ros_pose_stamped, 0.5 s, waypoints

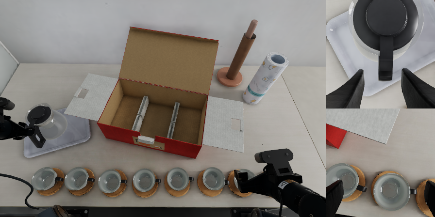R 135 -279 162, 55 7 -83, 12 -99 0, 99. L 284 473 139, 40 -7 -92, -16 -99 0, 44. Camera 0 -1 718, 54 -1 -84, -1 -100 1
right_pose: {position: {x: 0.1346, y: -0.2793, z: 0.1619}, orientation: {x: -0.955, y: -0.056, z: -0.289, w: 0.019}}
right_gripper: {position: 0.0987}
left_pose: {position: {x: 0.2845, y: 0.4726, z: 0.1386}, orientation: {x: 0.976, y: -0.076, z: 0.205, w: 0.018}}
left_gripper: {position: 0.0441}

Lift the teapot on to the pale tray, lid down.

right_pose: {position: {x: 0.1345, y: -0.2793, z: 0.1617}, orientation: {x: -0.956, y: -0.056, z: -0.289, w: 0.019}}
right_gripper: {position: 0.0998}
left_pose: {position: {x: 0.2562, y: 0.4114, z: 0.1814}, orientation: {x: 0.976, y: -0.075, z: 0.203, w: 0.015}}
left_gripper: {position: 0.0991}
